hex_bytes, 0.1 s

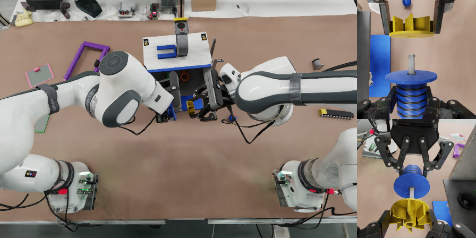R 48 650 285, -72 69 -3, -13 -9 99, 60. L -51 674 277, 25 97 3, 10 0 -99, 44. Camera 935, -1 94 35, 100 1 0

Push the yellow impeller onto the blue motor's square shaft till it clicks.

800800800800800800C28800800800800800800F32
